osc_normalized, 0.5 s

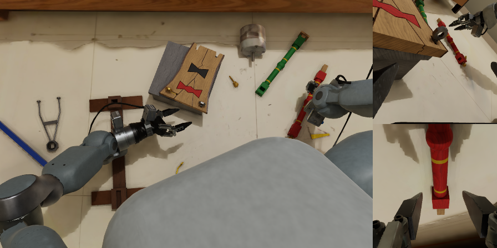R 251 -582 64, 31 -40 -87, 79 61 0, 49. L 336 -91 136, -2 -98 -21, -73 -13 67, 100. Camera 93 13 1203, 20 -9 -98, -41 -91 0

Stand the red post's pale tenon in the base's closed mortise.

[0.059, -0.086, -0.182, -0.001, -0.006, -0.004, 0.28, 0.000, 0.000, 0.000, 0.000, 0.000, 0.000, -0.99]
